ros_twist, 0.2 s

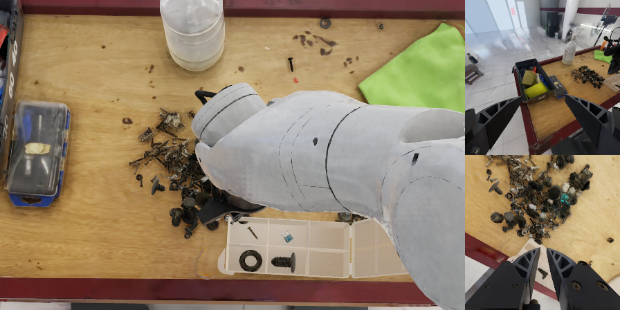R 320 -48 69, -6 -3 -100, 59 -81 -1, 12. L 259 414 233, 75 -30 -59, -39 -92 -2, 90. Camera 162 -24 918, 26 0 -96, 2 -100 0

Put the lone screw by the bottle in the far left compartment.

right_twist: {linear: {x: 0.353, y: -0.002, z: -0.001}, angular: {x: 0.31, y: -0.53, z: -0.68}}
right_gripper: {position: 0.013}
left_twist: {linear: {x: 0.000, y: 0.000, z: 0.000}, angular: {x: 0.00, y: 0.00, z: 0.00}}
left_gripper: {position: 0.090}
